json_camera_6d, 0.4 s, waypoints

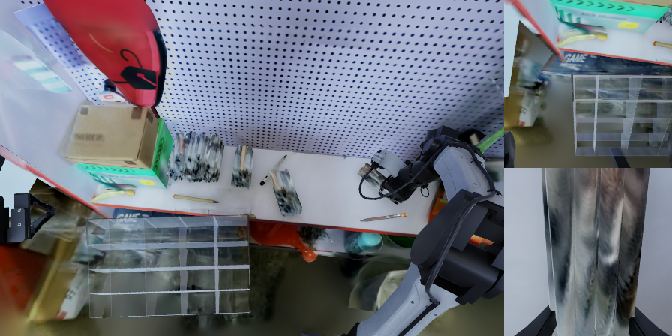R 395 61 740, -10 35 93, 73 -61 31, 39. L -396 77 424, -1 4 100, 100 -5 1, 98. Camera 706, 0 -48 -88
{"right": {"position": [0.395, 0.061, 0.740], "rotation": [-0.678, -0.710, 0.190, 0.728, -0.613, 0.309], "gripper": 0.039}, "left": {"position": [-0.396, 0.077, 0.424], "rotation": [-0.054, -0.998, 0.041, 0.998, -0.053, 0.014], "gripper": 0.098}}

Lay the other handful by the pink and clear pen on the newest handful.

{"right": {"position": [0.234, 0.022, 0.710], "rotation": [-0.423, -0.866, 0.267, 0.905, -0.389, 0.172], "gripper": 0.000}, "left": {"position": [-0.396, 0.077, 0.424], "rotation": [-0.053, -0.998, 0.040, 0.999, -0.053, 0.013], "gripper": 0.098}}
